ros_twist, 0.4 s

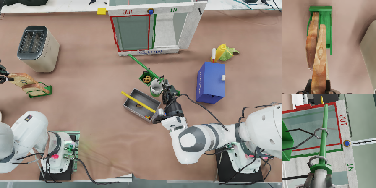R 258 -73 309, 98 20 -5, 8 -17 98, 18. L 340 741 222, 8 -57 -81, 99 17 -2, 16. Camera -50 34 1037, 33 1 -94, -1 -100 -1

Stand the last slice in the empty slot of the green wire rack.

right_twist: {linear: {x: 0.000, y: 0.000, z: 0.000}, angular: {x: 0.00, y: 0.00, z: 0.00}}
right_gripper: {position: 0.000}
left_twist: {linear: {x: 0.000, y: 0.001, z: -0.021}, angular: {x: 0.00, y: 0.00, z: 0.00}}
left_gripper: {position: 0.016}
